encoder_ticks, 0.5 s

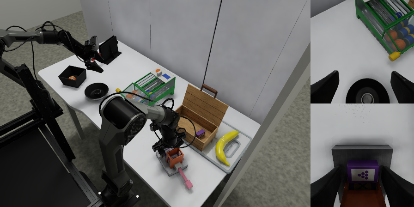R joints 1 93 -42 -5 42 -70, 251 -302 45, 0 1 -100, 96 -28 0, 59. L joints -3 69 -43 -30 36 53, 293 212 191, 52 -38 -77, -59 -81 0, 80. Camera -122 -603 836, 48 49 -73, 72 -70 0
2057,3102,1568,1993,2527,1253,59,2013,2828,1557,1710,2461,2650,80

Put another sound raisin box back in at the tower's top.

2055,3103,1568,1991,2525,1251,46,2013,2828,1557,1710,2461,2650,80
